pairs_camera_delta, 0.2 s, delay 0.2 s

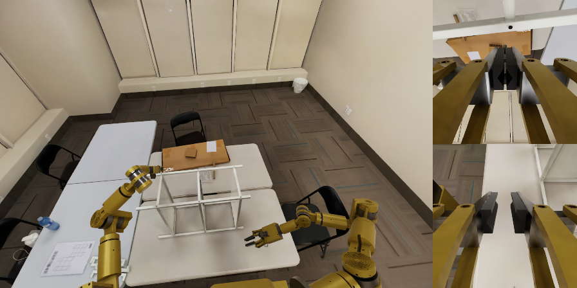R 191 603 1102, -70 55 47, -9 -71 70, 17. L -356 158 1150, 2 10 99, -100 1 1, 2. Camera 1480, -2 -71 -71

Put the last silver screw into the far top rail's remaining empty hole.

R: grip=+1 | L: position x=-6 y=+13 z=+6 rotation rx=+0.1 ry=+0.1 rz=-0.1 grip=-2
